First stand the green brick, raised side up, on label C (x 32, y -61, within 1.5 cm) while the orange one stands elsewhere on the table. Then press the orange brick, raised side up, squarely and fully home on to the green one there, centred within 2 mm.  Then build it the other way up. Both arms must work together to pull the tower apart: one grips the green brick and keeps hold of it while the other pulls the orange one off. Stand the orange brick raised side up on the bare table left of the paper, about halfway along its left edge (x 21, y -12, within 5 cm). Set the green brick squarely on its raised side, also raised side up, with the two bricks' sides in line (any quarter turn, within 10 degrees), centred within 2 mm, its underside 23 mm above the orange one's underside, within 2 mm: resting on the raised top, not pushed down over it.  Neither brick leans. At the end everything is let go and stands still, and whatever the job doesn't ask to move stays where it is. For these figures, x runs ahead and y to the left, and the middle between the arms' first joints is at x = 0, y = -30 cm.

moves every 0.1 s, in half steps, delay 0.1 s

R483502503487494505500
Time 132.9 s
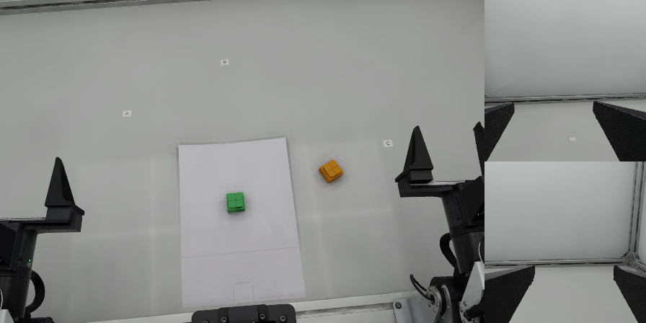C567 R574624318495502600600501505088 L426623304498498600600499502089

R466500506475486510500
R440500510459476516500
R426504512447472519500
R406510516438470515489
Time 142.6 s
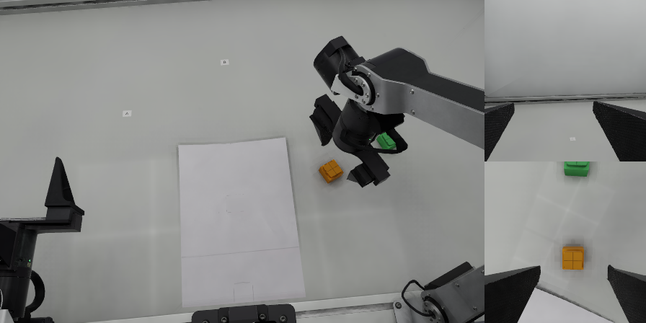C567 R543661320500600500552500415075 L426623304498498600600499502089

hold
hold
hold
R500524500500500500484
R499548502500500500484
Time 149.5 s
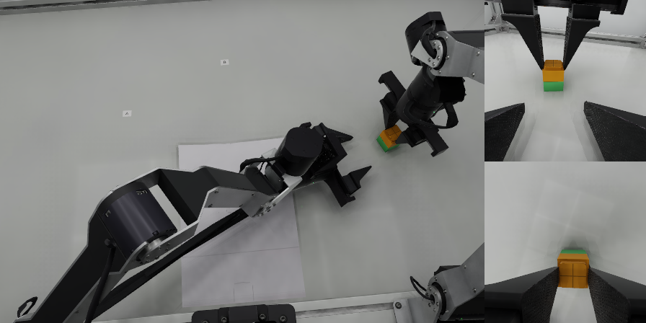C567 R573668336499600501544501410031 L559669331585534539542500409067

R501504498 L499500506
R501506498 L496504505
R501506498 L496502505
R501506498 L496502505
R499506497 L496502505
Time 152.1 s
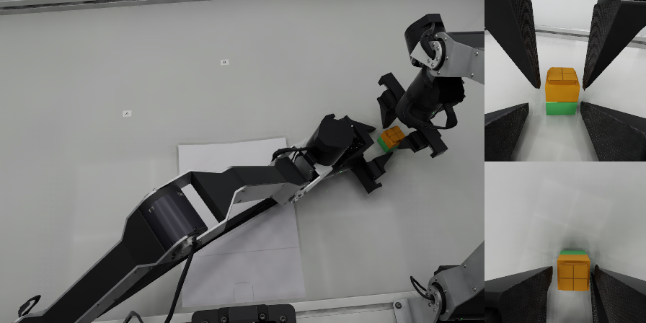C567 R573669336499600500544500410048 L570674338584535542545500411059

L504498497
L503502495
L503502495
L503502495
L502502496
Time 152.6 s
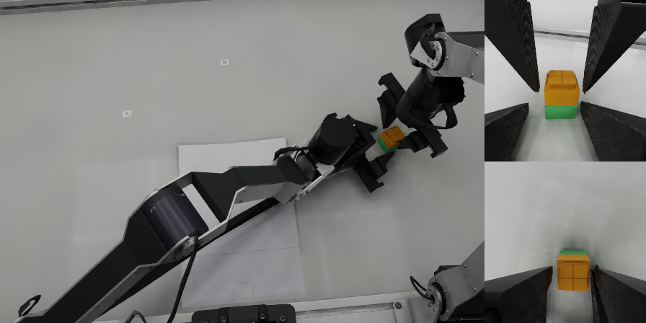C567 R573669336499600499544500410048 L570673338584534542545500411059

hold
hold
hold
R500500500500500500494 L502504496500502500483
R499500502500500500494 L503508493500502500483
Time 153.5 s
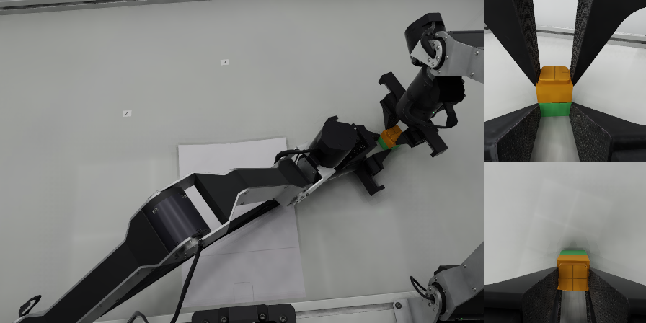C567 R573669336499600500544500410030 L571674337584534541544500410032

R501502498500500500471 L501500498500500500470
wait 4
R500496500
R500492500
R499488502
R499484502
R499474502
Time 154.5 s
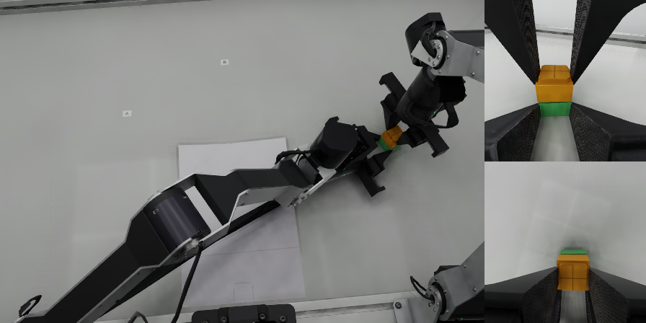C567 R574668335500600499544499410030 L571674336584534541544500410032

R500466504
R499474506
R499486506
R499494502
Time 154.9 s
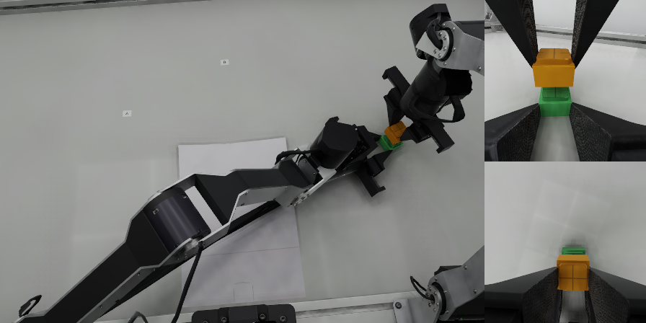C567 R574664336500600499544500410030 L571674336584534541544500410032

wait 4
L472488489
L444476474
L402468465
L372468467
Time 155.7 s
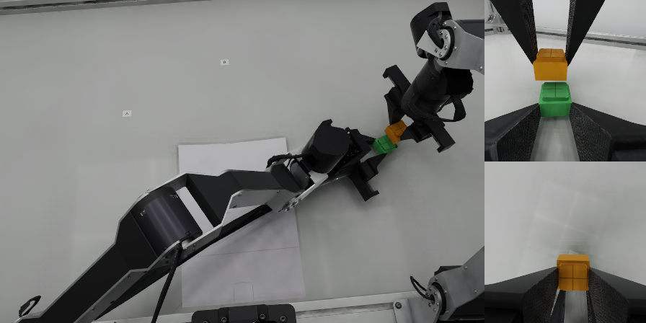C567 R574664336500600500544500410030 L564669331585533541543499410032

R473494492500488500490 L345484478
R446488484500478500490 L340494478496500505490
R402490469500460500490 L343494477
R375498459500450500490 L347488477
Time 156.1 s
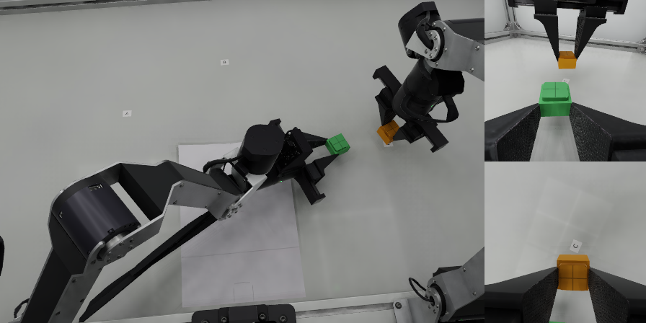C567 R565662334500600500554500416030 L535664329585533541543499410032

R359502452500442500490 L348484480
R357502451500442500490 L349484478
R357500451500442500490 L347488477
R358502454500442500490 L348490475
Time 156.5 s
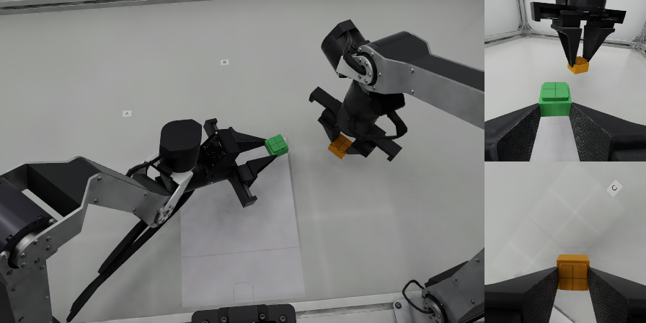C567 R539661326499600501580501440030 L507659326585534540543500410032

R359504452498442499490 L349498474499494502490
R358506449498442499490 L352504473497490501490
R357506451498442499490 L353508469496490500490
R357506451498444499490 L353508471497490501490
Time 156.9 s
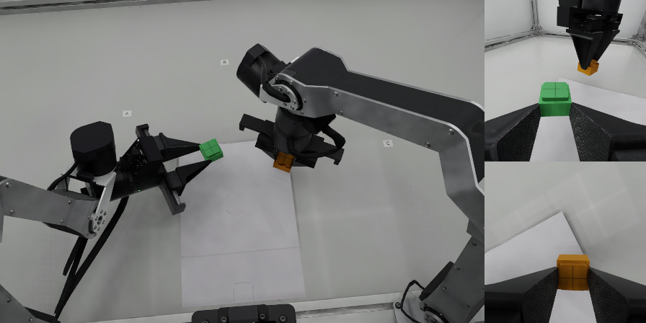C567 R513661318499600500596502473030 L477658322583534544546500411032

R359508452499444497490 L353506473497490501490
R358510449499444497490 L355504474496490498490
R359512452499444497490 L358500478496488498490
R359512452499444497490 L359498485497488496490
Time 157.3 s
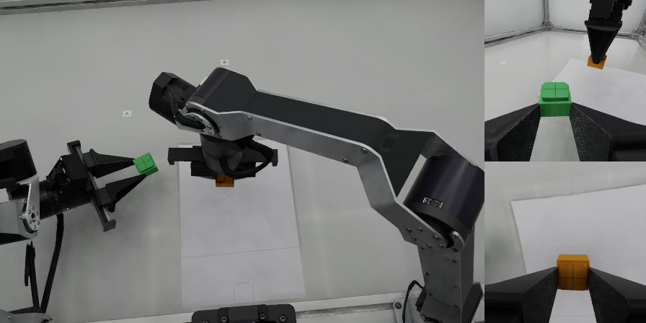C567 R487660310499600500599501510030 L450661316580536548551500414032

R365516454499448497490 L383494490499490497490
R369520454501450498490 L397494494498492495490
R400536464501464498490 L435492498498494495490
R427552472499480497490 L471492506497496496490
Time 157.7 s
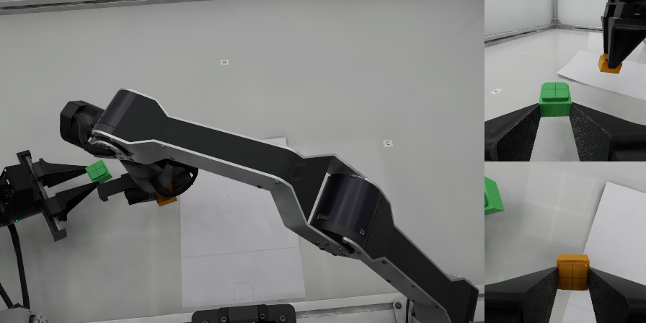C567 R463660302498600500591502540030 L432661314578535551555499416032

R456564481499492497490 L495492506
R468570489 L499496502
R483556494
R489542495
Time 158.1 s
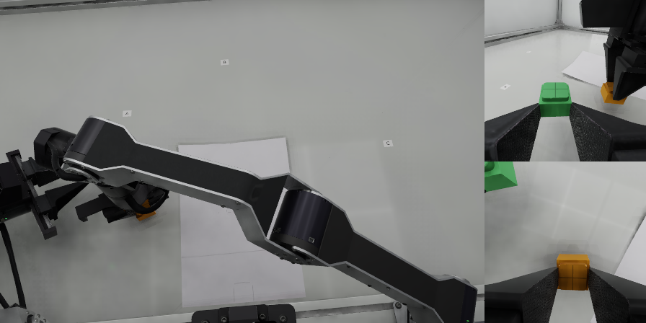C567 R457671299500600499590501544030 L431660314578535551555499416032

R496528498
R498522499
R500514500
R500510500
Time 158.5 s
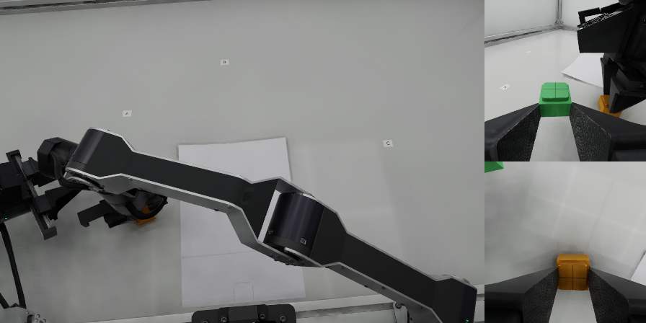C567 R456674299500600499590501544030 L431660314578535551555499416032

R500506500
R500506500
R500506500
R500506500
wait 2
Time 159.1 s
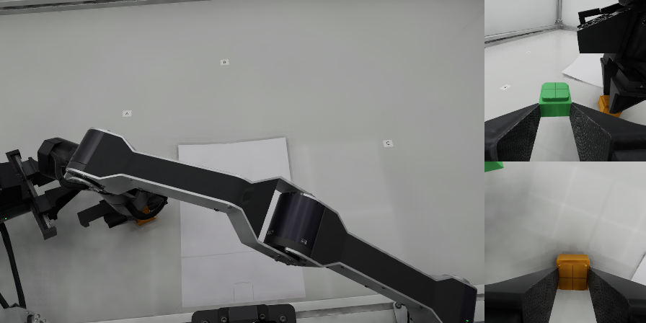C567 R456674299499600499590501544030 L431660314578535551555499416032

R500502500501500498522
R500502500501500498522
R500502500498500499520
hold
hold
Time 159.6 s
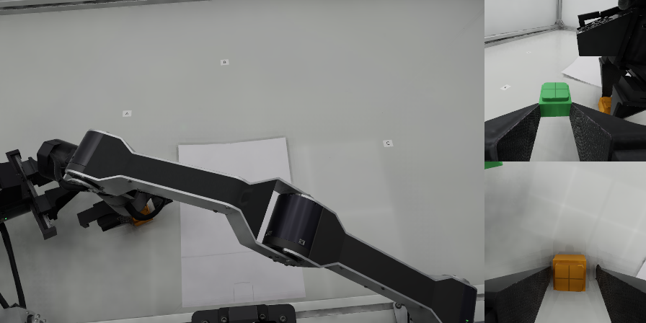C567 R455675299500600499590501544052 L431660314578535551555499416032

hold
hold
R504470502500500500505
R506442501500500500505
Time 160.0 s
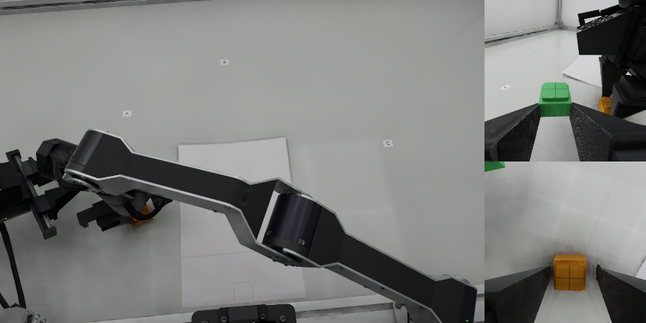C567 R456674299501600499590500544053 L431660314578535551555499416032

R540420503502500501516
R572410507501500503514
R610422510501500503520
R626438515502502505514
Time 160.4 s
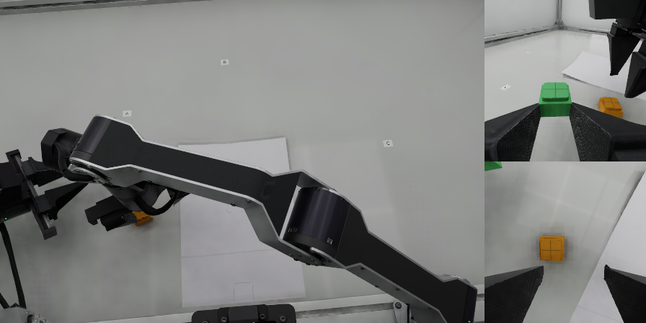C567 R465664298503600498589498545071 L431660314578535551555499416032

R612458511501502503514 L518506480500506500490
R593468508501502503507 L537514460500512500490
R546478506 L561522436497516496490
R519488502 L571526423495520497490
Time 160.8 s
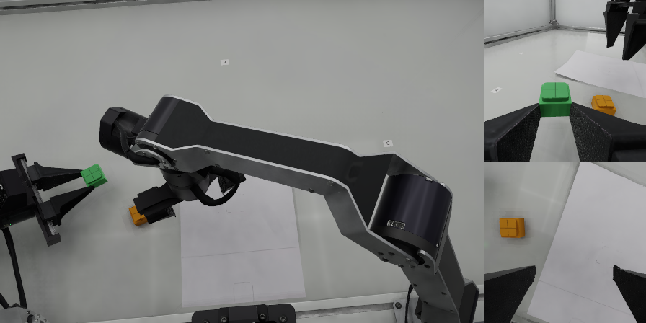C567 R485657300501600499590499544087 L437662309581535547549502413032

R501494503 L565526437496514498490
L550524459496508498490
L540522477
L534520485
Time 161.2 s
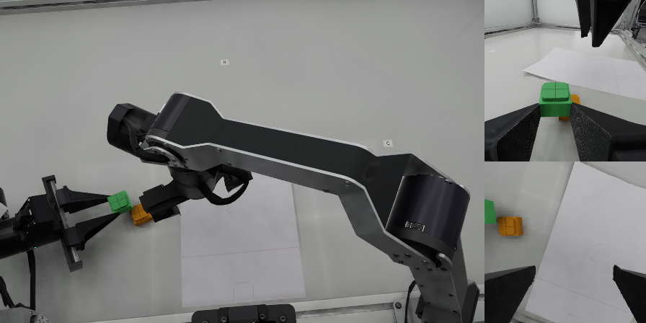C567 R484656300500600499590500544087 L447666300585535540543499410032

L527514490
L519508491
L511504494
L506502496
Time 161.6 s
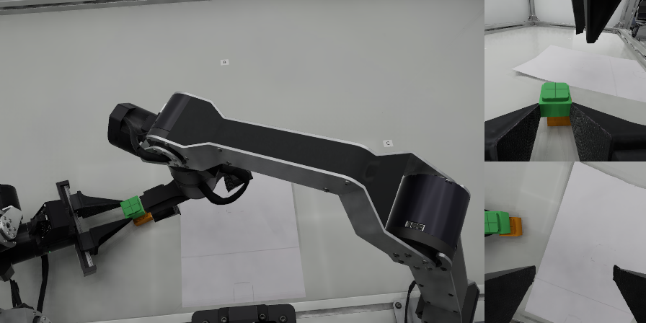C567 R485656300500600499590500544087 L451668299585535540543500410032

hold
hold
hold
L504500497
L506500496
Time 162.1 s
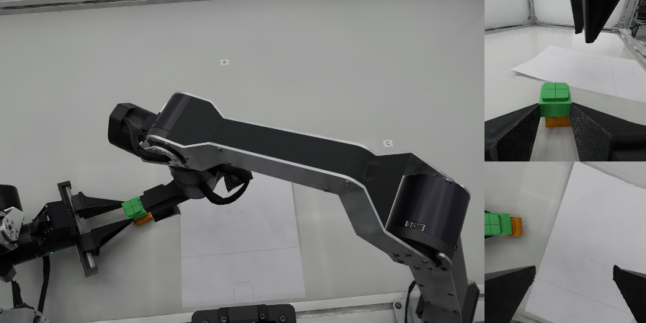C567 R485656300500600499590500544087 L451668299585535540543500410032

L508502497
L509502495
L504502495
L502504496
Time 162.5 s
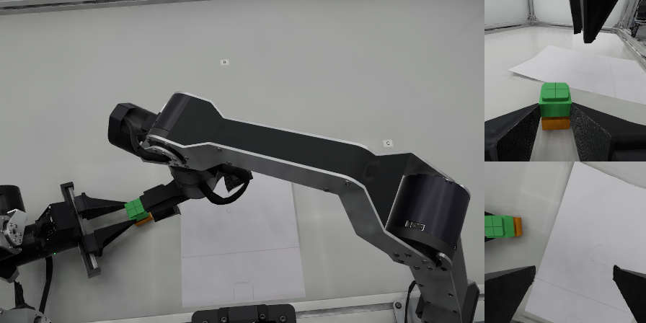C567 R485656300500600499590500544087 L452668299585535540543500410032

L500506500
L500506500
L501506498
hold
